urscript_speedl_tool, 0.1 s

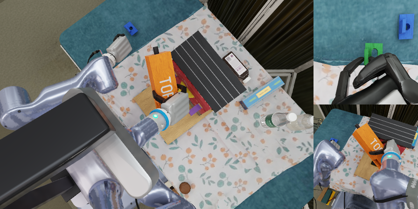R 31 779 174, -39 44 81, 92 25 31, 76, tips -36 50 130, -36 141 138, -33 84 80, -50 84 71, -68 90 65. L -178 1042 432, -9 98 17, 80 -3 60, 8, tips 45 75 126, 49 109 132, 39 83 80, 54 85 69, 70 91 59. Camera 1108, 0 99 16, 100 0 0

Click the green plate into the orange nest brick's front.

speedl(in_tool([0.000, 0.000, 0.000, 0.00, 0.00, 0.00]), a=5) # right
rq_move(178) # right
set_thumb([0.000, 0.000, 0.000]) # right
set_index([0.000, 0.000, 0.000]) # right
set_middle([0.000, 0.000, 0.000]) # right
set_ring([0.000, 0.000, 0.000]) # right
set_little([0.000, 0.000, 0.000]) # right
speedl(in_tool([-0.095, -0.038, -0.032, 0.07, -0.47, -0.54]), a=5) # left
rq_move(255) # left
set_thumb([0.000, 0.000, 0.000]) # left
set_index([0.000, 0.000, 0.000]) # left
set_middle([0.000, 0.000, 0.000]) # left
set_ring([0.000, 0.000, 0.000]) # left
set_little([0.000, 0.000, 0.000]) # left
